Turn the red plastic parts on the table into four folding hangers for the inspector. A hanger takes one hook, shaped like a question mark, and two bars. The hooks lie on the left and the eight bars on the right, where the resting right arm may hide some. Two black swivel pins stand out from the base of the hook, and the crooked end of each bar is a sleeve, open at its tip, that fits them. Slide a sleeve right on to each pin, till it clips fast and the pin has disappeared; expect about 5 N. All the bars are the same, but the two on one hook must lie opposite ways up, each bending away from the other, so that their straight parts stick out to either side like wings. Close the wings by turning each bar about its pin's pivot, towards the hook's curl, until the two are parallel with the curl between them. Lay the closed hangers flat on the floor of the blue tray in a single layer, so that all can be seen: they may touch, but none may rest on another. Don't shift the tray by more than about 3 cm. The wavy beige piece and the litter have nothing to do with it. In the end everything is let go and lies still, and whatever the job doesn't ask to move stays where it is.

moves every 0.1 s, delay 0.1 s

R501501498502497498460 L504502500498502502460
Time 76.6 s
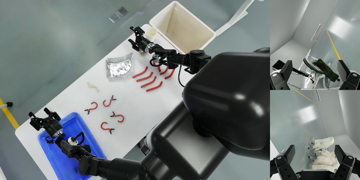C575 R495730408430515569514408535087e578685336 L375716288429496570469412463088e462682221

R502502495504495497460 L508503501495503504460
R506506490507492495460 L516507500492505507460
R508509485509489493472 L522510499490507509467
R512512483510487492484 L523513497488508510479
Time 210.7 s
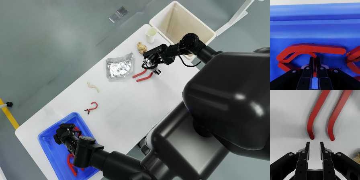C575 R532768361511599512429500571025e567665347 L413776254492600500446496584008e455667236

R495506487 L500499500500500500513
R495508484 L500490500500500500509
R494508484 L500481500
R495508487e487499492 L499474505500503501500
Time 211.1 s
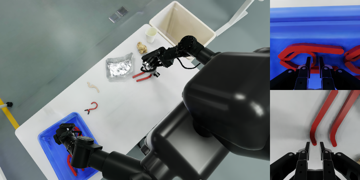C575 R531770357512599512429500570025e566667345 L414774253493600499446497584019e453663236

R496509489e486498492 L500472510501505501500
R496507499 L505474516501509500500
R497508499 L505477518501512501500
R500509500 L508481522501515501500
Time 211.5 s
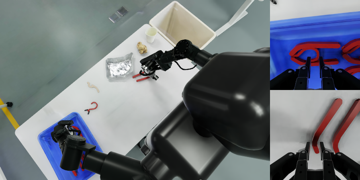C575 R529774354511599511429500571025e562668341 L416763258492600501457496590019e450650238

R501509499 L508483524501516501500
R501505499500500500475 L510486526502517501500
R501503499500500500474e494497497 L511489527502519501500e506486517
R501501500500500500487e493495498 L511492527501519501500e507490519
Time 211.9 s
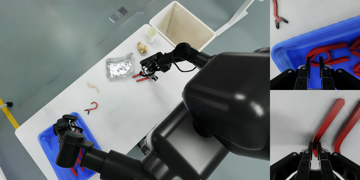C575 R529776353511599511430500572013e561669340 L420758266491599504480494598019e450643242

R500501501501499500487 L511493530501520501500
R500501500501499500487 L512496528501520501500
L511499526500519501500
L510502527500519501500
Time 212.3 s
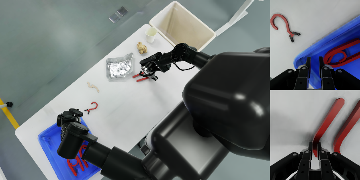C575 R529776353511599511429500571013e559668339 L423756275490599507505493600019e453641248

L508504527501519502500
L509507525501519502500
Re495497498 L509509523500518502500
Re494496498 L508510521499516502500
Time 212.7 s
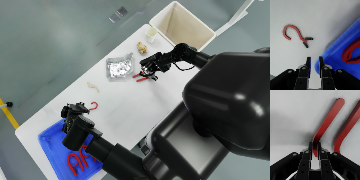C575 R529776353511599511430500571013e559668339 L426758286489599512535493593019e456644254

L507511519499515502500
L505508510500509501500
L505508507500508501500
L503508508499510501500
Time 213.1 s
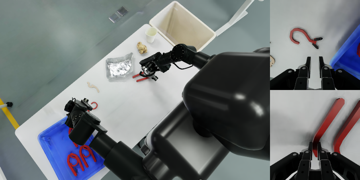C575 R529776353511599512429500571013e558667339 L427761291488598514550494586019e459649257

L504507507499507500500
L503507505499506501500
L502507504499507501500e501509498
L503506504499507501500e500508497
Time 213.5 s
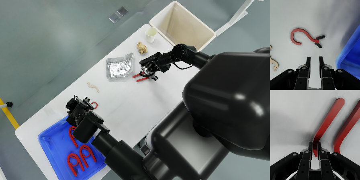C575 R529776353511599512429500571013e558667339 L428763294488598514560496580019e461653258

L501504499499503500500
L501504500500504500500
L502505503500507501500
Re496497498 L502506503499507502500
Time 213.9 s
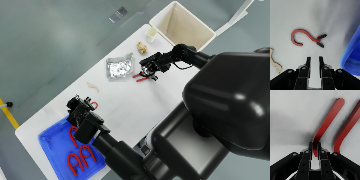C575 R529776353511599512429500571013e558667339 L427765295487598515565497576019e461655258

Re495497498 L502505503499508502500
L502504501499509502500
L502502500499505501500
L503501500
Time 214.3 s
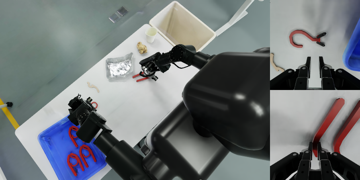C575 R529776353511599512429500571013e557666338 L427766295486598515572500569019e462657258

L502501500
hold
hold
L502501498
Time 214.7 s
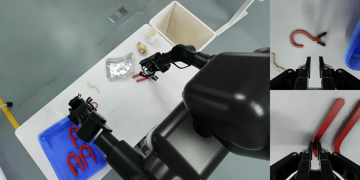C575 R529776353511599512429500571013e557666338 L427766295486598515573500569019e462657258

L502501498
hold
L498499501
hold
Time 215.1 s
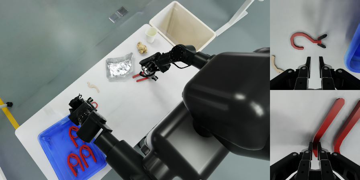C575 R529776353511599512429500571013e557666338 L428766295486598515573500569019e462657259

hold
hold
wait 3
R501492500 L507504503
R501483500 L513507507
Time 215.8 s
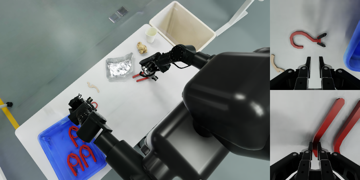C575 R530775353511599511429500570013e557664339 L428766295486598514573500569019e463657259

R499475502 L519510510
R497472502 L520511512
R491474499500503503490 L520512511
R486476497500504505490 L518511510
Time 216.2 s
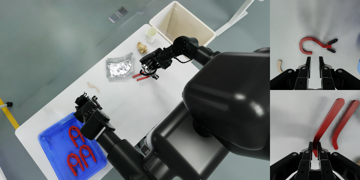C575 R529766352511599511429500571013e557657343 L434770299486598514573500569019e465659261

R484481495500507508490e501481506 L515510508
R483484494500509510490e504484507 L513510508e504513497
R486487496500509510490 L509510506e504515496
R488489496499510511490 L505511500
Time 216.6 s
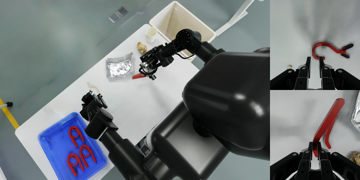C575 R522759350500599510438492578013e559650346 L440774302486598515573500569019e468663261

R495494498499507507490 L503507501
R497496498498506505490e502492503 L503507501
R494496498498507507490e500490502 L501507500
R494494500500505506490 L502506500
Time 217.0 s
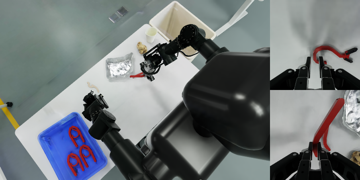C575 R519757348489599508449487585013e563649349 L441777302486598515573500569019e470668261

R497496499499505505490 L501505500
R495496498498506505490 L500505500
R496497498498506505490e500494501 L501505500
R498498499499503503490e496492498 L502504500
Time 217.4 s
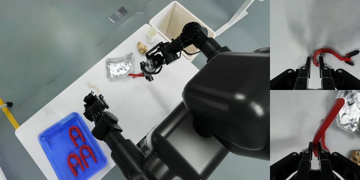C575 R517755347481598507459486590013e564647351 L441779302486598515573500569019e473672260

R497497500500502503490 L502502501500500499482
R494496498498505505490 L501501501500500499482
R498498499498504503490 L500501501500500500492
L501501500500500500494
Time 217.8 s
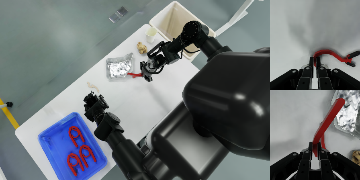C575 R516754347477597507463485592013e564646351 L441780302487598514572500569008e474674259

Re497497499 L501501500500500500494
Re497497498 L501501500500500500494
hold
hold
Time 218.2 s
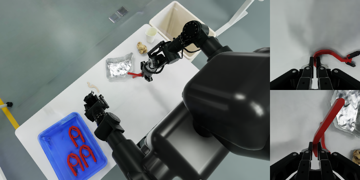C575 R516754347477597507463485592013e564645351 L441780303486598514573500569008e474674259

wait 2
R500500500500496500490 L501495500
R500500499501493500490 L501489500
R499499500502489500490 L500484501501503500494
R500499499501484500490 L498482503502506501494
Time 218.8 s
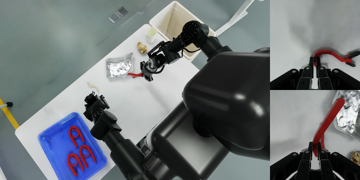C575 R516754347476597506454484587013e564644351 L443777302487598515574499567008e470667261

R500499500501482500490 L502483502501508501494
R500498501502482500490 L505484504502510501494
R499497500502482500490 L508486504502512500494e489482497
R500498500502482500490 L508487503502512500494e490485495
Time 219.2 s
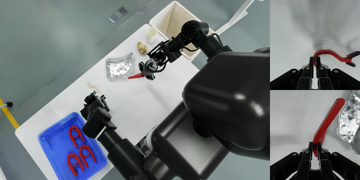C575 R516753346476597501432482571013e562641350 L447772302490598518584498555008e466657262

R500498500502482500490 L507489502502511501494
R500497500502482500490 L509490503501512501494
R500497500502482500490 L511490503502513500494
R500497500502482500490 L511490503502513500494e494490496
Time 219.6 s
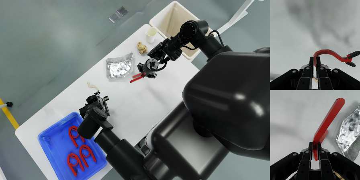C575 R516752346475597497417480553013e560639349 L450769302493597521591498541008e464652261

R500497500502481500490 L511491503501512501494e494491496
R500497500502481500490e501498501 L510492502502511501494
R501497500502482500490e502498501 L512492502502512500494
R501497500502483500490 L513492502501513500494
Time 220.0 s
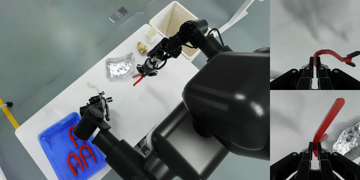C575 R515751345477597493405479523013e559638348 L457765301498597525598497520008e462648261

R502497501502482500490 L513492504502513501494
R500496499502482500490 L514493504502513501494
R500496500503482500490 L515493503501512500494e497495497
R500496499502481500490e501498500 L515493503502512500494e496496496
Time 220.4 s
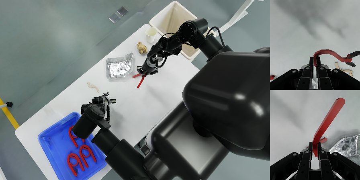C575 R515750344479597490402479496013e558636347 L464762302503596527600496500008e462644262

R500496500502482500490e502499502 L512494501502512501494
R501497500502483500490 L514494502501512501494
R501497500502482500490 L515493504501513501494
R500496500502482500490 L516493503502513501494
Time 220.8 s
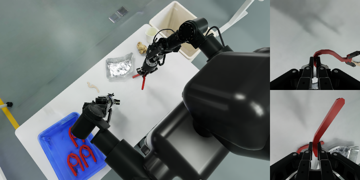C575 R515749343482598487407479468013e558635347 L469760302508596528598497482008e462642261

R500496500502482500490 L516494503502513500494e498497498
R500496500502481500490e501500501 L516494503501513500494e497499497
R501496500502481500490e502500502 L514495501501511501494
R501497499501483500490 L516495501501512501494
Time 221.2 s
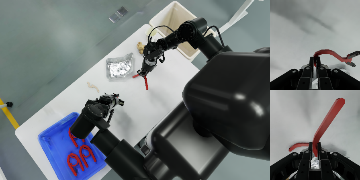C575 R515747342486598486420480443013e557634346 L477758302513595528593498463008e463640262

R501497499502483500490 L516494504502513501494
R500496500502482500490 L516495504502513501494
R501496500502481500490 L517495503501513500494e500499500
R501497501503482500490e502501501 L517495503501513500494e499500499
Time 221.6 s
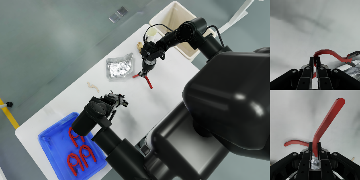C575 R516746341489598485436481425013e556634345 L483755303518595527585499448008e464638264

R501497499502482499490e503502502 L514496501501511501494
R500497499501483500490 L515496501501512501494
R500497500502483500490 L517495504502513501494
R501497499502482500490 L516495504502513501494e500501500
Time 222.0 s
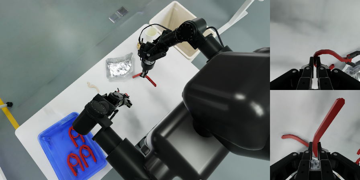C575 R516744340494599486462484409013e556634345 L491753304523594525573501431008e465637265

R501497499502481500490 L515496503501513500494e499502499
R501497500502482500490 L512497501501511500494
R500497500502482500490e501501501 L512497502502511501494
R500497500502482499490e502502502 L513496503502512501494
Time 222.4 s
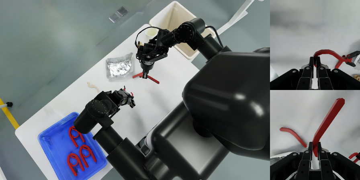C575 R517743340498599488490488401013e555633344 L497751304528593522558502419008e466637265

R500497499501483500490 L511497503501512501494e500503500
R501498499502482500490 L510498503501512501494e498505499
R500498499502482500490 L507499502501509501494
R500498499502482500490 L507499502501509501494
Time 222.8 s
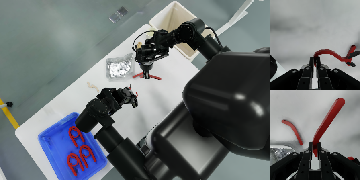C575 R517743339501599489513489402013e554633344 L502750305531593519545503411008e467637266

R500497500503482500490e500499500 L508498503502510500494
R500497499502482500490e501500501 L506498504502510501494e499505499
R501498498501483500490 L504499503501510501494e498506498
R501499499502483500490 L502500502501509501494
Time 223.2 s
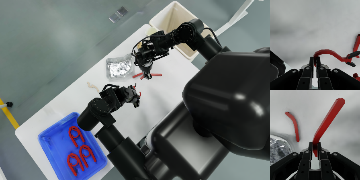C575 R518742338503600493543493410013e553632342 L506749305534593515528505404008e468638267

R500499499501489500490 L500501503501505501494
R500499500501489500490 L501500503501506501494
R500499500502484500490e501501501 L501500503501510501494e499506499
R499498499502485500490e501501502 L501500503502511501494e498507499
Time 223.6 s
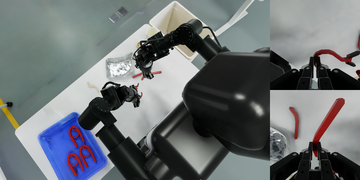C575 R518741338504600496558494419013e552631341 L507749306535593512517506402008e469638268

R500499498501489500490 L498501502501508501494
R499500498501492500490 L498501502501506500494
R499500497501496500490 L498501503501505501494
R499500498 L497501502
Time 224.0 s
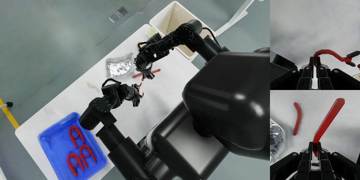C575 R518741336505600498570495429013e552631341 L508749306537593509504508400008e469640268

L497501503
Re502503503 L497501504
Re503503503 L497501503
L498501501
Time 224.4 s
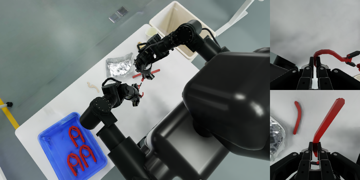C575 R518741336504600498571496429013e552631341 L507748307536593509503508400008e469640268

hold
hold
R500500500500499499490
R499500498
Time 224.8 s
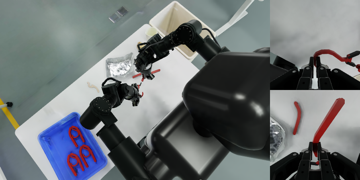C575 R518741336505600498571495429013e552631341 L507749307536593509504508400008e469640268

R498500497500498500490
R498500497
R498501496
R497501494
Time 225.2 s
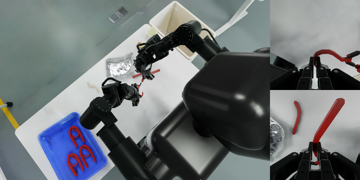C575 R517741335505600498572495430013e551632341 L507749307536593509504508400008e469640268

R497501494e502506503
R497501494e503506504
R498501494
R497500495
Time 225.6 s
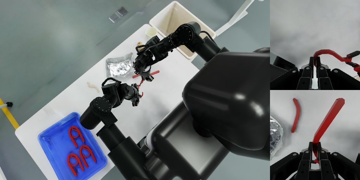C575 R517741333505600499572495431013e552633341 L507749307536593509504508400008e469640268

R496500494
R496501492
R496501492
R496500494
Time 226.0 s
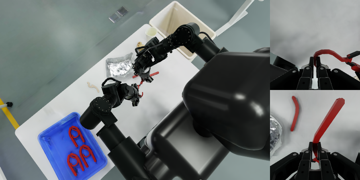C575 R516742332505600499572495431013e551634341 L507749307536593509504508400008e469640268

R497500493
R497501492e502507503
R497501491498499500490e503508504
R498502491497500500490
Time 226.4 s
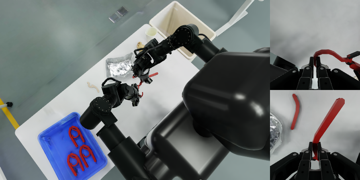C575 R515742330505600499572496431013e551635341 L507749307536593509504508400008e469640268

R498501492
R498501491498499500490
R498501490
R499501493
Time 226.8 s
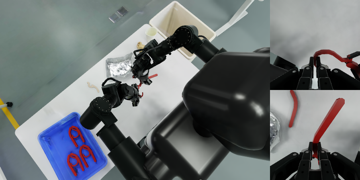C575 R514743328505600498572495431013e551636341 L507749306536593509504508400008e469640268

R499500494
R500500494
R500500494
R500500494
R500500494
R500500494
R500500494
R500500497499500500514
R500499500500500500514
R499492501500500500510
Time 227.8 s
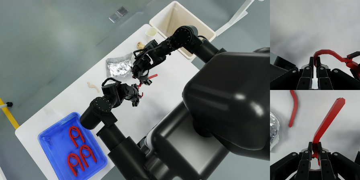C575 R514743328505600498572495431019e551636341 L507749307536593509504508400008e469640268

R498484503
R493481509501500502500
R489481515503501503500 Le496503497
R487482520503501503500 L500498499502499498494e492503493
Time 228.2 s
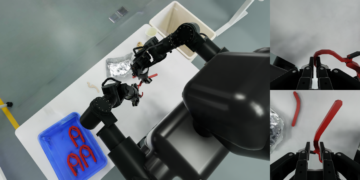C575 R513737330504600499572497431025e552632341 L507749307536593509503509400008e469640268

R486484522503500503500 L499497497503497496494
R487486524503500504500 L498490497505496493494
R488488524503500504500 L497484496507495492494
R489492527503500504500 L494480495507495492494
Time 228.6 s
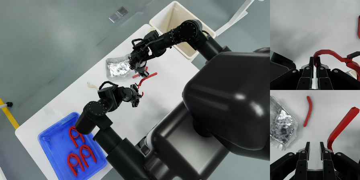C575 R507731340498600503572504431025e553629342 L507745306543588518510515402008e463639262

R490495528503500504500 L494478494507495492494
R495501527502500504500 L493477495507495492494
R498507526501499505500 L494476495506496493494
R504515523500499505500 L494476496506495493494
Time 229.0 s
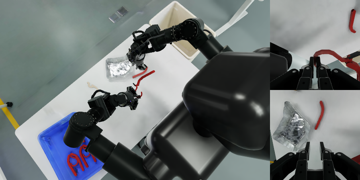C575 R504731350491599506572511432025e555630344 L506737303552581529518523404008e456635252

R508520520500499504500 L494475496507496493494
R511524514499499503500 L493476495507496494494
R512525510499499503500 L493476495506496494494e493487480
R514526507499499502500 L494476495506496494494e495486481
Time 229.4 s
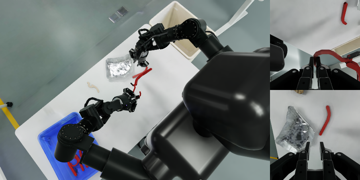C575 R507739357485599505573515433025e559636347 L505727301558572539526529408008e452631243

R515526505498499502500 L494475497506496495494
R515525503498499502500 L494476495506496494494
R516525503498499502500e505514503 L493476495506496494494
R516525501498498502500 L494478495506497495494
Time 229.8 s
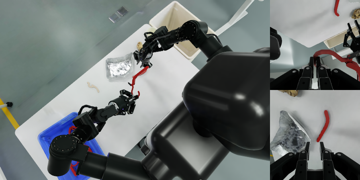C575 R512748358481598503573516434025e561642349 L503718300561564547533533412008e450627236

R516525500498498501500 L494478495506497495494
R514523498497498501500 L495480496505497495494
R513520499498498501500 L495483496504497496494
R512517499498499501500 L496485496504498497494
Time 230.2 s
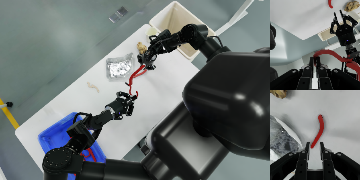C575 R517758358478598498575516436025e564648350 L502709298564555554540536416008e448625227

R511515499498499501500 L496486497504498497494
R507509500 L498492499
R506508500499499501500 L498494498501499499494
R505508500 L499493498502499498494
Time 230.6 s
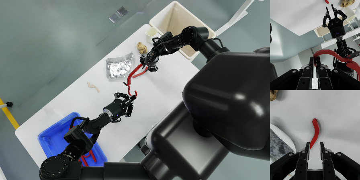C575 R520763357476597496576516437025e566652351 L501706297564551558543538418008e448625222

R506508500499499500500 L499494498e499505488
R504506499498499500500 L499495498e498506488
R504506499498499501500 L498497497501499499494
R504506499 L499496498
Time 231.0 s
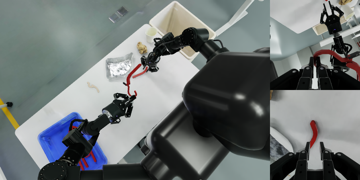C575 R522765357475597493576515437025e567654351 L500703297565548560545539420008e448625219

R503504500 L500497498
R502503500499498500500 L500496499501500499494
R503503500497498501500 L499494499502500498494
R504503500497498501500 L499495499
